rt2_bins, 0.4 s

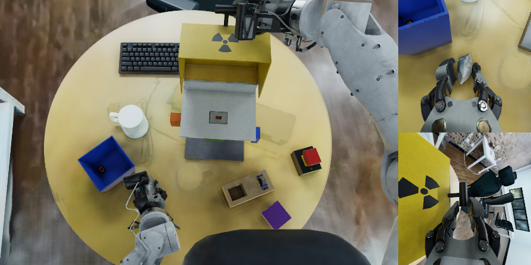R 690 -59 441, 50 74 -45, 71 -6 70, 20. L 352 201 21, 69 22 -68, 31 -95 0, 36. Camera 182 41 1030, 33 -1 -94, -2 -100 0

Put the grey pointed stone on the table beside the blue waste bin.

0 128 128 128 128 128 128 255 129 128 129 128 127 128 124
